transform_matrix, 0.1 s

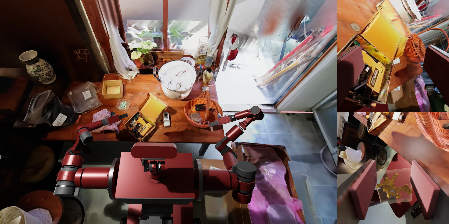R 413 -349 218, -4 80 -60, 45 -53 -72, 35. L 462 263 228, 57 -72 -40, -24 -62 75, 62. Camera -160 -45 1350, 51 0 -86, 1 -100 1
right matrix: 0.893 0.447 -0.041 0.413 0.300 -0.525 0.797 -0.349 0.335 -0.724 -0.603 0.218; gripper: 0.035
left matrix: 0.783 -0.245 0.572 0.462 0.330 -0.616 -0.716 0.263 0.527 0.749 -0.401 0.228; gripper: 0.062

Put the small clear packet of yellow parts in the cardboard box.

right matrix: 0.911 0.411 -0.018 0.405 0.243 -0.502 0.830 -0.338 0.332 -0.761 -0.558 0.222; gripper: 0.025
left matrix: 0.798 -0.243 0.551 0.462 0.332 -0.586 -0.739 0.255 0.503 0.773 -0.387 0.231
